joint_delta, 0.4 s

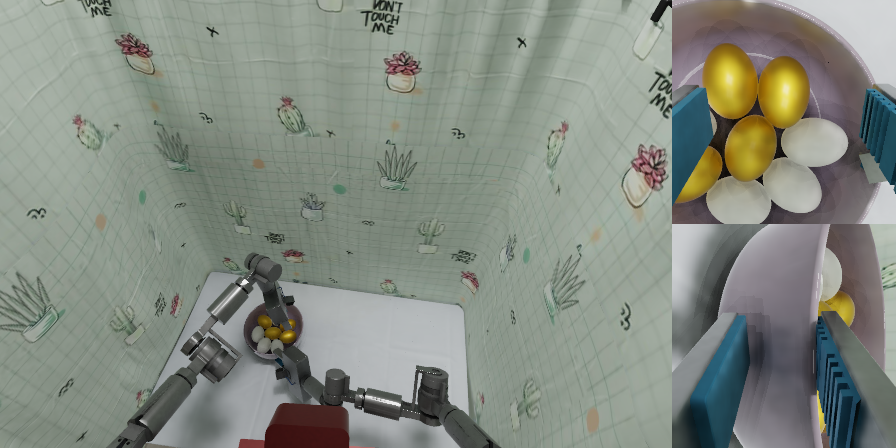R joints -42 108 3 -59 -4 36 -15, 427 171 61, 60 65 -46, 48 17 86, 25. L joints -158 -104 126 -34 -40 93 36, 525 156 139, -3 -22 -98, -93 -36 11, 60. Camera -63 -39 1223, 69 3 -72, 6 -100 1

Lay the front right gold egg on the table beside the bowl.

R483494527494495498468494 L483489522556479469515499
